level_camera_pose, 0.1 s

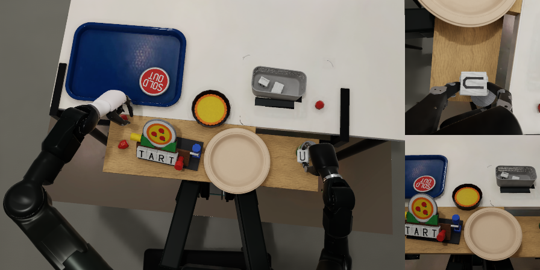R 328 1166 189, -23 96 14, -1 -15 99, 36, tips 0 96 183, 1 147 181, -8 100 123, -30 101 120, -51 110 120. L -233 1097 296, 46 83 -32, 17 27 95, 21, tips 12 111 183, 12 148 184, 14 106 127, 37 110 123, 59 116 121. Camera 1233, 0 98 22, 100 0 0
R582791297477596514499485599036t500500500i500500500m500500500r500500500l500500500 L442774324546583468517527595021t500500500i500500500m500500500r500500500l500500500

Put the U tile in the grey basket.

R582787305490598515486484598022 L442774324546583468517527595025
